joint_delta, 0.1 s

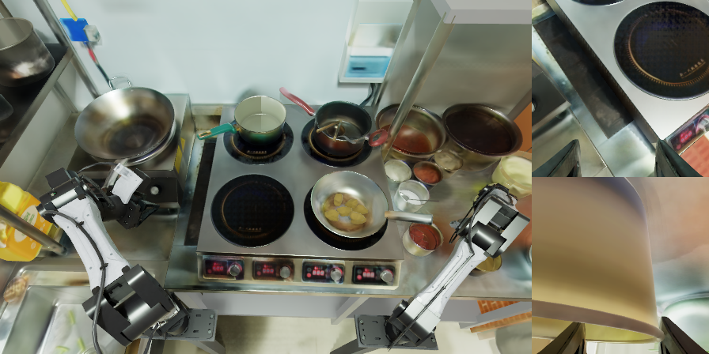R joints -43 158 123 -57 36 -94, 289 -711 82, -43 -41 -81, 76 -65 -7, 47. L joints 43 75 76 -81 44 74, 247 370 407, 57 -42 -71, -58 -81 1, 47. Camera -131 45 1083, 57 3 -82, 4 -100 -1

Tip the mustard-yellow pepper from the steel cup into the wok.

R512435546421501510532 L500500500500500500499
